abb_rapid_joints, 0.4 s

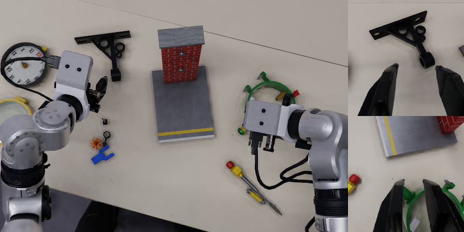R joints -47 -51 22 13 5 10 78, 319 -139 83, 14 62 -77, 98 1 18, 21. L joints -36 24 13 -20 -68 91 44, 346 164 83, 73 -8 -68, -10 -99 1, 41. Camera 142 -30 848, 20 4 -98, 18 -98 0
T_ROB_R: MoveAbsJ [-46.7,-50.9,22.2,12.6,5.2,9.5,78.4], vmax, fine, tool0;
T_ROB_R: g_MoveTo 21.3;
T_ROB_L: MoveAbsJ [-35.9,24.3,13.0,-20.1,-67.7,91.1,44.2], vmax, fine, tool0;
T_ROB_L: g_MoveTo 40.5;

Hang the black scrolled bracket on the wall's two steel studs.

T_ROB_R: MoveAbsJ [-55.7,-59.9,37.5,10.0,-11.9,-13.9,77.0], vmax, fine, tool0;
T_ROB_R: g_MoveTo 20.4;
T_ROB_L: MoveAbsJ [-28.9,6.2,-8.8,-12.7,-48.7,54.6,64.8], vmax, fine, tool0;
T_ROB_L: g_MoveTo 40.3;
